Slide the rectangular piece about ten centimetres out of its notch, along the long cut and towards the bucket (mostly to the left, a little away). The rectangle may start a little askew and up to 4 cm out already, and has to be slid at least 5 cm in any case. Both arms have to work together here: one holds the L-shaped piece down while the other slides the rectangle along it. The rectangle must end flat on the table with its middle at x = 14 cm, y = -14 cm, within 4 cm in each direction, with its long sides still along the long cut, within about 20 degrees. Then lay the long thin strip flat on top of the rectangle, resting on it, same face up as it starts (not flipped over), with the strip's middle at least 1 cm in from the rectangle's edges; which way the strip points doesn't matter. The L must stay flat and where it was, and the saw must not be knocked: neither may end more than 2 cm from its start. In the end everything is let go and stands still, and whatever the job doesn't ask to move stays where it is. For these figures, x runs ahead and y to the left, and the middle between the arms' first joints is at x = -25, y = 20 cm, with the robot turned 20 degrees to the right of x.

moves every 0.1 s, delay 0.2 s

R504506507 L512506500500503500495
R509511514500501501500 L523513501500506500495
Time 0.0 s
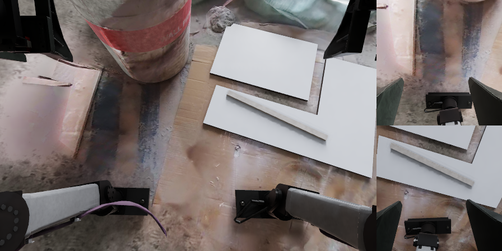C573 R572569306499586550600504496087 L432572309500590543600501498087

R513516520500502502500 L534517500501508500487
R515519523500502503500 L538515497502508500490
R513519523501501504500 L539514496503508500494
R508513516501500503500 L526508496502504499500
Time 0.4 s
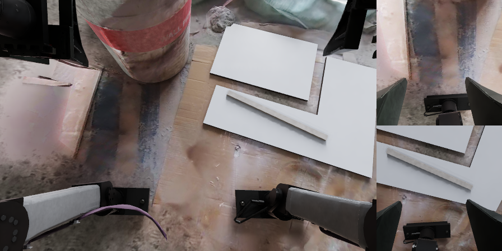C573 R575572311500587550600504494087 L440578310504591541599501490075

R507513516501499503500 L525509497501504499491
R509513520502499503500 L529511499502505500491
R512517523501500504500 L537515498502508500495
R508514516500500504500 L526510496502505500500
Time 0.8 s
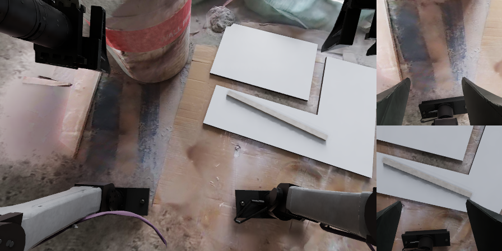C573 R579578317499586551600505492087 L450583310507591542598501481066

R507514517501500504500 L525510497502504499491
R509514520502500504500 L529510498503505499490
R512518524502500504500 L536514498502508499494
R508515517500500504500 L525510497501505500500
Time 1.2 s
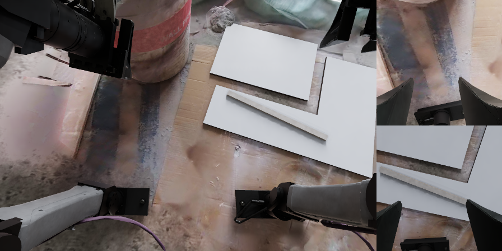C573 R583583323498586551599507491087 L461589311512590541596500472057

R507514516500500504500 L525511498501505500491
R509513520502500504500 L529515500501505500491
R513516525503500504500 L537520499500508500495
R509511518502500503500 L526516499499505500500
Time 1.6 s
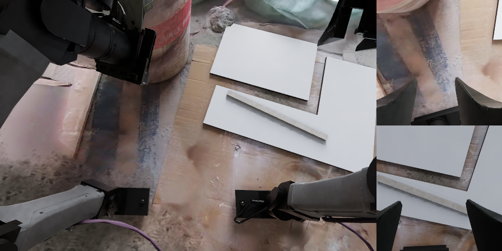C573 R586588329497586550599510489087 L471593310516589542593500464048

R508509518502500503500 L526517499499505500490
R510507522503500503500 L530517501500506500490
R514511527504501503500 L537522500500508501494
R512506523504501503500 L527519499499506501500
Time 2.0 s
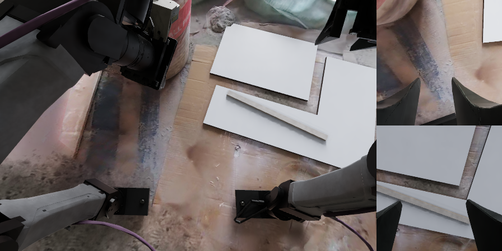C573 R589595334495587550599512488087 L481598311520589541590500456039

R511504523504501503500 L527519498499506501491
R512502527506501503500 L531518500500506500491
R515506531506501503500 L538522499500508501495
R511504522504501503500 L526518498499506501500
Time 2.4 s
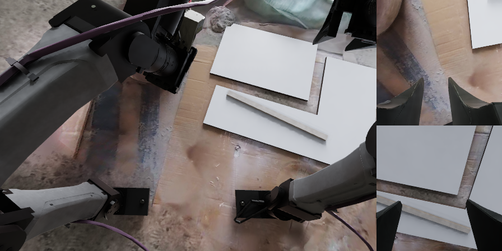C573 R593601340494587549598514487087 L492604311524589540586500448029

R511504523504501503500 L525518498499506501490
R513503527506502503500 L529518500500507500490
R515506531506502503500 L538522499500509501494
R511504522504502503500 L527517498499507501500
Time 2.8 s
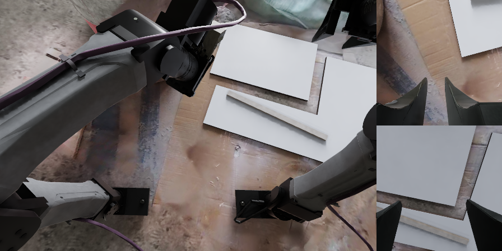C573 R597606346493587550598516486087 L502610312527589538581500441020

R511506523504502504500 L528515500500507500492
R514505527505502503500 L533512503502508498492
R516509531506502504500 L540517502502510499500
R516515530505503504500 L539522502501511499491
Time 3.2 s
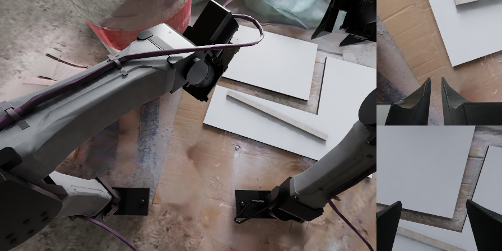C573 R601611352492586550597518485087 L510617311528589534577500436011

R514517528504503505500 L538523504502511499492
R513516527504503504500 L535523503502512498500
R512520525505502504500 L530526502502509498500
R511522522505502503500 L524526501501506498500
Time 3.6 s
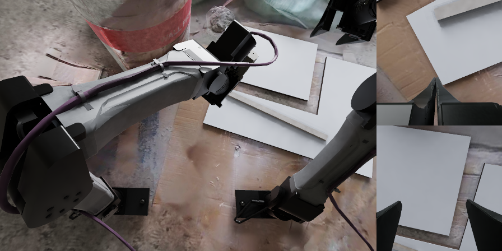C573 R605619360491586551596521482087 L520627312530590532570502429000

R509521518504501503500 L517526498500504499500
R505511512503501503500 L509521495499503500500
R504509510503501502500 L505520494498503501500
R504506511505501501500 L504519495
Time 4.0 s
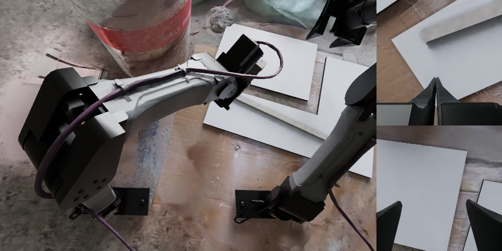C573 R608628365490585552596522481087 L527635314534588533567502426000

R503508509504501502500 L504520495
R500514503501500503500 L502520494
R500515501500500503500 L503517494
R500516501500500503500 L503515495
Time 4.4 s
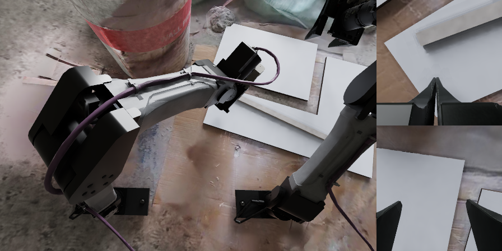C573 R609630368492583555596522482087 L528640314534588533567502426000

R500516501500500503500 L503514495
R500515501500500503500 L503514494
R500515501500500503500 L503514494
R500512501500500503500 L503511494
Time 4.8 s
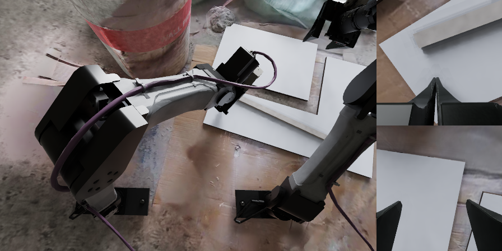C573 R609633368492583555596522482087 L528643314534588533567502426000

R500509501500500503500 L503509494
R500507500500500503500 L503508494
R500505501500500503500 L503508494
R500505501 L503508494
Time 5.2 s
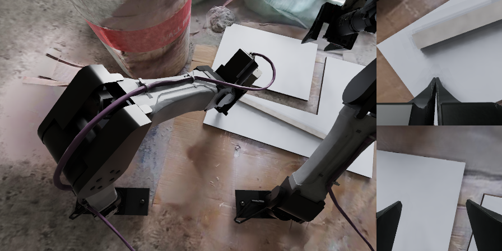C573 R609635368491583555596522482087 L528644314534588533567502426000

R500505501 L503508494
R500502501 L503508494
R500498502 L503508494
R500496503 L503508494
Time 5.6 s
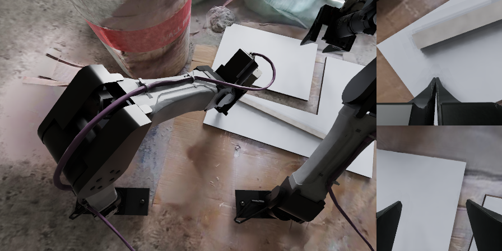C573 R609637368490584554595523482087 L528644314534588533567502426000

R500497502 L502508494
R501497502 L501508494
R501497502 L501508494
R501497502 L501508494
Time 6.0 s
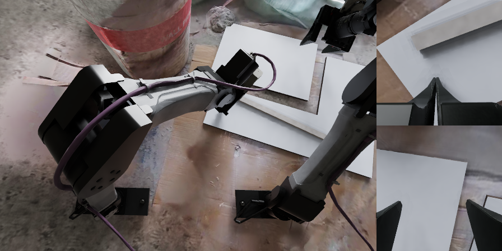C573 R609637368489583554595525482087 L528644314535588533566502425000

R501498501 L501507494
L500507494
L500507495
L500507495
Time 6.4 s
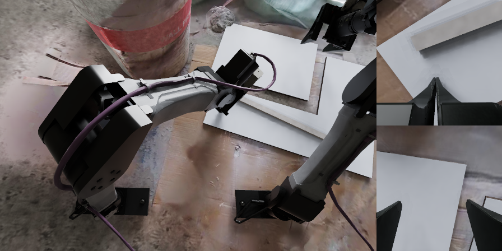C573 R609636368489583555595525482087 L529644314535588533566502425000

L500507495
L500507495
R498508500 L500507495
R497516501 L500507495
R497524500 L500507495
R494531495 L500507495
R494529494497500501500 L500507494
R494521494497500501500 L500507495
R495514495 L500507495
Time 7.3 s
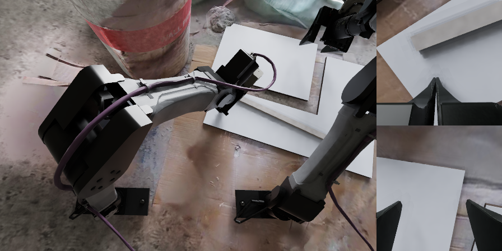C573 R610640370490582557595524482087 L529644314535588533566502425000

R491510496498500501500 L500507495
R487509497497499502500 L500507494
R486507496497499503500 L500507495
R485505498498499502500 L500507495
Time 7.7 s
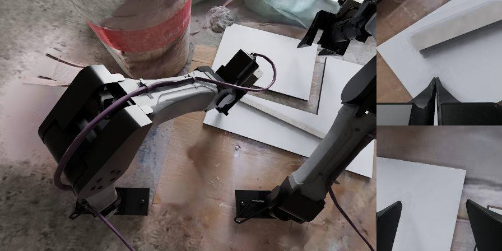C573 R610642369490582556595525482087 L529644314535588533566502425000

R483504499498498502500 L500507495
R480503499498498503500 L500507495
R478502499498497503500 L500507495
R480502498498497503500 L500507495
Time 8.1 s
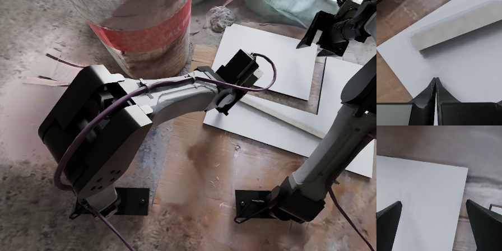C573 R609643369489582555595526481087 L529644314535588533566502425000

R483501498498497503500 L500507495
R485501498498498502500 L500507494
R485501499499498502500 L500507494
R485501499499498502500 L500507495
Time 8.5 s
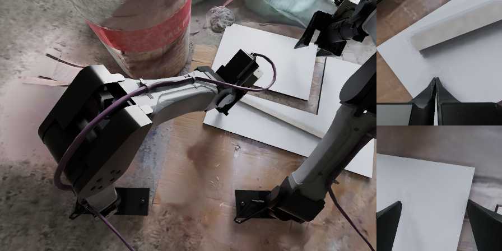C573 R607643369488583555595526481087 L529644314535588533566502425000

R485501499499498502500 L500507495
R485501499499498502500 L500507495
R486501499499498502500 L500507495
R486500499499498502500 L500507495
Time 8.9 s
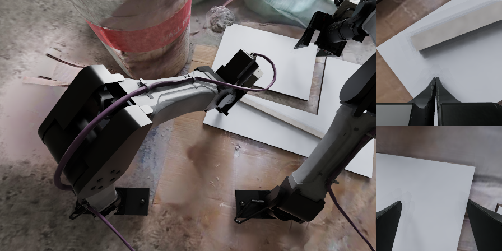C573 R607643369488583554595526481087 L529644314535588533566502425000

R487500499500498503500 L500507495
R488499500500498503500 L500507495
R488499501500498504500 L500507495
R489499501500498504500 L500507495
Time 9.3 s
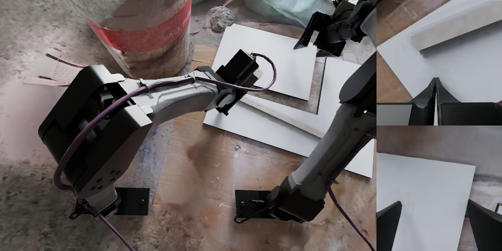C573 R607643369490583554595525480087 L529644314535588533566502425000

R489499501500498504500 L500507495
R489499501500498504500 L500507495
R489499501500498504500 L500507494
R489499501500498504500 L500507494
R489499501500498504500 L500507494
R489499501500498503500 L500507495
R489499501500498503500 L500507495
R489499501500498504500 L500507495
R486501500500497504500 L500507494
R484504498500497505500 L500507495
R481504498499497506500 L500507495
R478504498499497506500 L500507495
R476504499499497507500 L500507495
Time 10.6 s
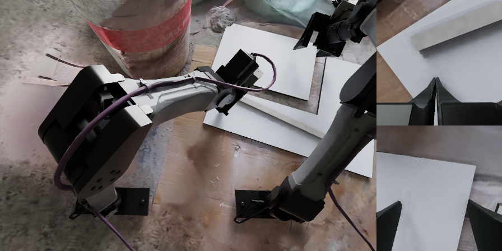C573 R607643368490583555595524481087 L529644314535588533566502425000

R473504499498497507500 L500507494
R471504500498497508500 L500507495
R468504500499497508500 L500507495
R466504501499497509500 L500507495
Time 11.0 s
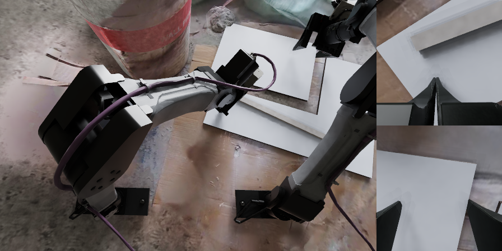C573 R606643368491584554595523481087 L529644314535588533566502425000

R464504501499497510500 L500507495
R463504502499496511500 L500507495
R461504503499496511500 L500507495
R459504503500496512500 L500507494
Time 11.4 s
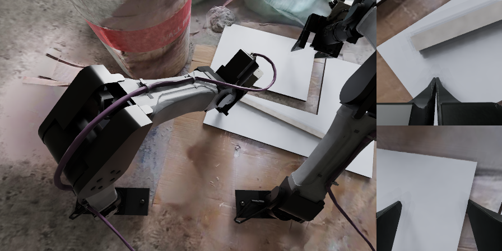C573 R605644367492584553596522480087 L529644314535588533566502425000

R457504503500496512500 L500507495
R454504504500495513500 L500507495
R453504505499495513500 L500507494
R452504505500495513500 L500507495
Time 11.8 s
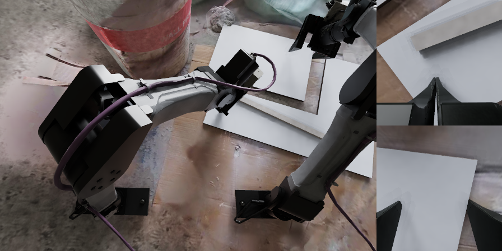C573 R602644367492585553596521480087 L529644314535588533566502425000

R450504504500494513500 L500507495
R448504504500494514500 L500507494
R448505505500494514500 L500507495
R448505504500494515500 L500507495
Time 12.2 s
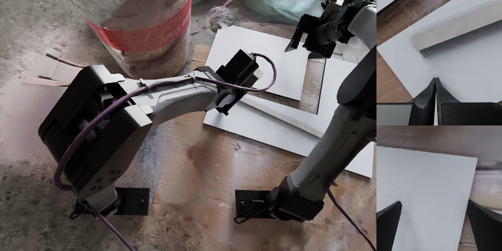C573 R598644366492585552596522480087 L529644314535588533566502425000

R448505504500495515500 L500507494
R448505504500495515500 L500507495
R447506504499494515500 L500507495
R447506503499494515500 L500507495
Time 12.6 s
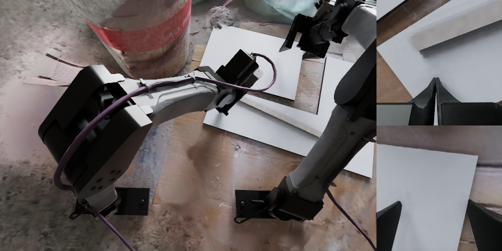C573 R593644367490585552595523480087 L529644314535588533566502425000

R446506503499494515500 L500507495
R446506502499494515500 L500507494
R445507502499494516500 L500507495
R445507502499495516500 L500507495
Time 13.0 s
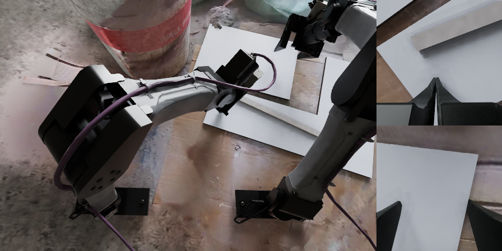C573 R588644367489585551595523481087 L529644314535588533566502425000

R445507502499495516500 L500507495
R447508501499495515500 L500507495
R448508501499495515500 L500507495
R453508501499495515500 L500507495
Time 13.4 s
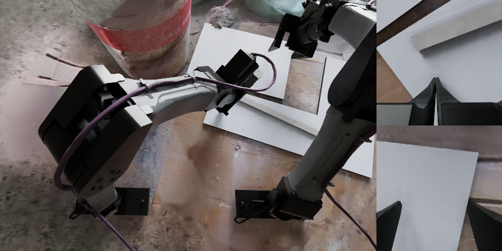C573 R583643367488585551595525481087 L529644314535588533566502425000

R458508501499495515500 L500507494
R461508500499495514500 L500507495
R461508500499495514500 L500507495
R476507503500496511500 L500507495
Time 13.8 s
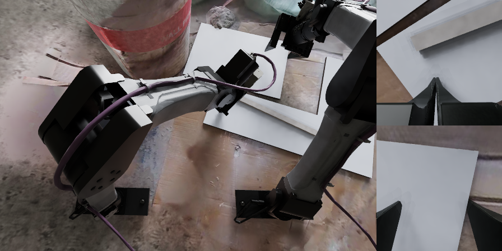C573 R580643367488585551595525481087 L529644314535588533566502425000

R489506505501497509500 L500507495
R490506506501497508500 L500507494
R499505507502498506500 L500507495
R507504509503499504500 L500507495
R513503509503500503500 L500507494
R518503510504500501500 L500507495
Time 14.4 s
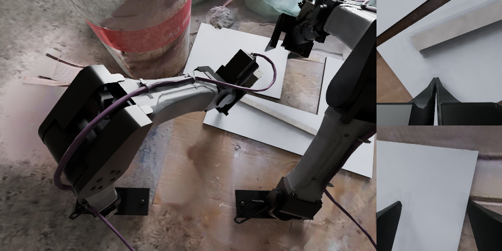C573 R580643367487585551595525481087 L529644314535588533566502425000

R517503510503500500500 L500507495
R521503510503501499500 L500507495
R524502511504501498500 L500507495
R527501511504502497500 L500507495
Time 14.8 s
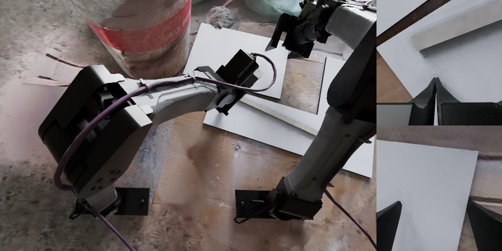C573 R580643367485585551594527482087 L529644314535588533566502425000

R529501512504502496500 L500507495
R532501512504502495500 L500507494
R535500512504503494500 L500507495
R536500512504503494500 L500507495
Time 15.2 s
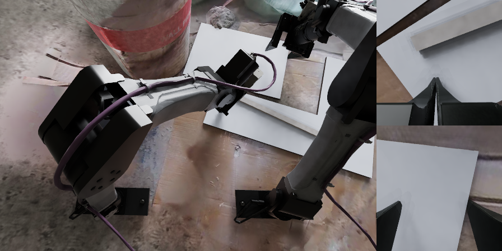C573 R580643367484584552594529482087 L529644314535588533566502425000

R535500512504503493500 L500507494
R535501511504503493500 L500507495
R535501511504503493500 L500507495
R535501511504503493500 L500507495
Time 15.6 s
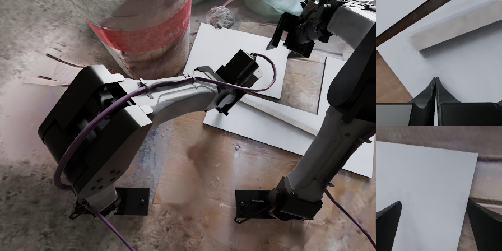C573 R581643367484584552594529482087 L529644314535588533566502425000

R535501511504503493500 L500507495
R530501507503503494500 L500507495
R524501503501503494500 L500507495
R515501501500502495500 L500507495
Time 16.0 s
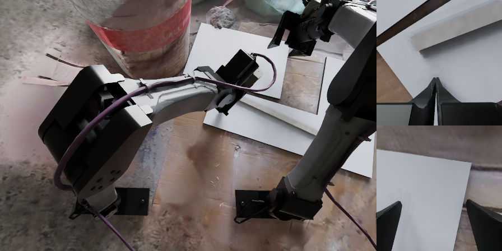C573 R584643370485583554594529483087 L529644314535588533566502425000

R508500501500502496500 L500507495
R504500500 L500507495
R503500500 L500507495
L500507495
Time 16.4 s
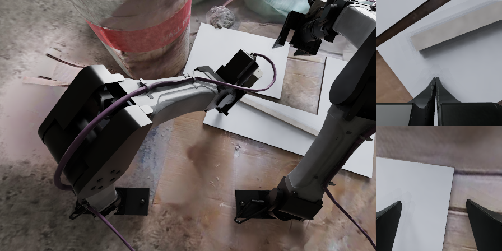C573 R588643370488583555595526482087 L529644314535588533566502425000

L500507495
L500507495
L500507495
L500507495
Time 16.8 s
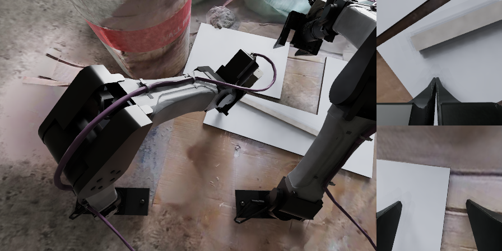C573 R589643370490583555595524482087 L529644314535588533566502425000

L500507495
L500507495
L500507494
R502497498 L498495493
R505494497 L495483491
R510480496 L486463485
R514466495 L479443482
R510454490501495499500 L473431484504499495500
R505446487504490497500 L468426486507499492500
R497452484505485496495 L463440486506499493500
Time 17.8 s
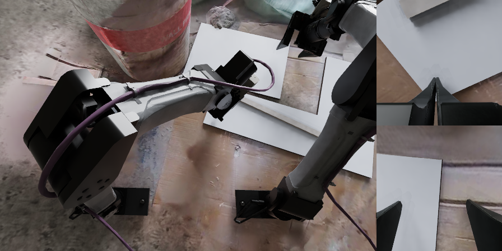C573 R591641367490585551595524479087 L522640306529592525564501424000

R493456486507483495495 L463456486505499495500
R489467482505481496500 L462466488504498497500
R490481482502485498500 L472473495504498497500
R489488480501485498500 L473471495505498496500
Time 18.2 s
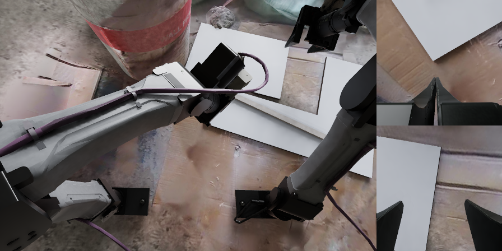C573 R592632363488585551597520489083 L512625298533591527563500423000

R488488476501484498500 L468471492505498497500
R486485473501483497500 L462468487504498497500
R489481481502486498500 L474470495505498496500
R489482481503485498493 L474472495505499496500
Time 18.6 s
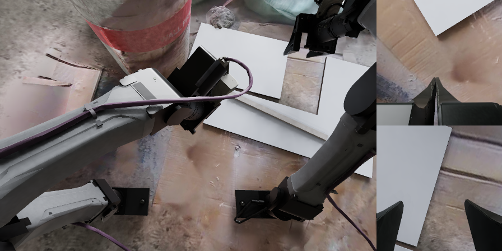C573 R590633356483587546598518502083 L502621292532591526564500423000

R487485478502484498493 L469475491504499497500
R485487473501482498500 L461472486505498497500
R488485481502486498500 L474474493506499496500
R486485476502482497500 L486480500506499496500
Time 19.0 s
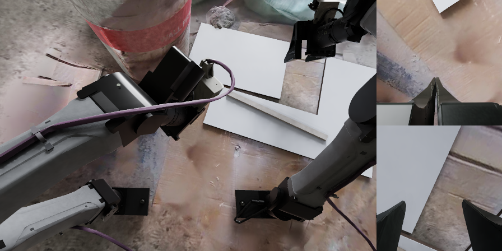C573 R588632350480588543598515514076 L493616287532591526564500423000

R482486468501478497500 L493488504504499497500
R479487461501474496493 L494490504503498498500
R479487462502472495493 L494490504503498498500
R478488462502472495493 L494490504503498498500
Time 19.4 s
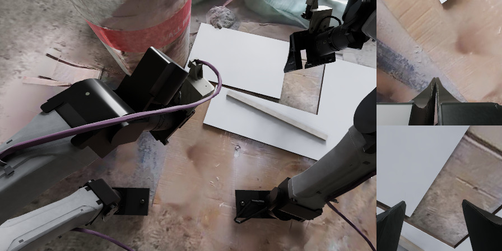C573 R586632341477590537595512529075 L490613285534590528563500423000

R477489462501471495500 L496490503503498498500
R475490462501470496494 L498492502503499498500
R476491463501470495500 L499495502
R477492463501470495494 L499497502
